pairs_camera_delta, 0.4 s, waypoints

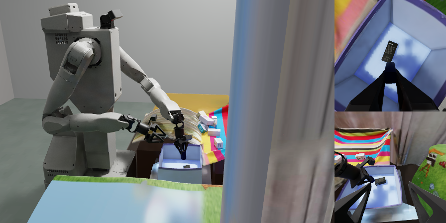R -25 143 1660, 92 40 2, -13 34 -93, 89. L 95 249 1815, 17 98 -5, -87 13 -48, 23. Camera 866, 0 -94 -34

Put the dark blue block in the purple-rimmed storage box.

R: position x=+0 y=+0 z=+0 | L: position x=-40 y=+70 z=-4 rotation rx=+10.4 ry=-16.2 rz=+1.8 grip=-6
